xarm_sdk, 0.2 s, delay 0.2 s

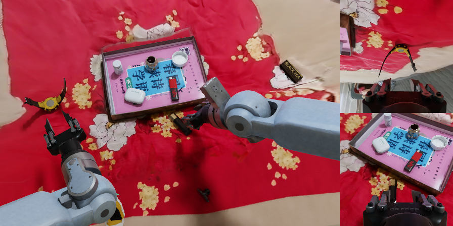R 558 -30 71, 39 31 -87, 57 -82 -4, 46. L 560 320 158, 82 37 -43, -41 91 0, 41. Camera 184 75 1030, 37 -5 -93, -13 -99 0
right.set_servo_cartesian([557.7, -29.9, 70.9, -177.3, -29.5, 33.3])
right.set_gripper_position(377)
left.set_servo_cartesian([560.4, 320.2, 158.2, 179.9, 64.4, -156.1])
left.set_gripper_position(339)

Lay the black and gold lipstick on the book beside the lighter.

right.set_servo_cartesian([540.8, -27.2, 70.8, -177.1, -29.0, 32.9])
right.set_gripper_position(332)
left.set_servo_cartesian([560.5, 320.2, 158.2, 180.0, 64.4, -156.0])
left.set_gripper_position(345)
